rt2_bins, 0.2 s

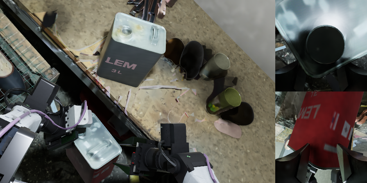R 173 -73 52, 16 41 -90, -96 -14 -23, 52. L 193 80 4, 14 -81 -57, -95 -28 16, 52. Camera -70 177 870, 47 -27 -84, 17 -90 39

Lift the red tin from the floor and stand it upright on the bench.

0 128 129 131 130 128 129 119 126 126 133 129 127 127 119
